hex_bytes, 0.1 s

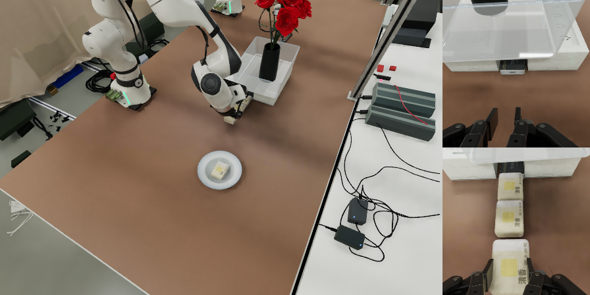R 28 813 764, 23 87 44, 88 1 -47, 46. L 304 799 1298, -31 76 -57, -88 -1 47, 28. Camera 872, -2 81 58, 100 2 0

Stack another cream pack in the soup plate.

7FE80080580080080079D800800800800800800AE2
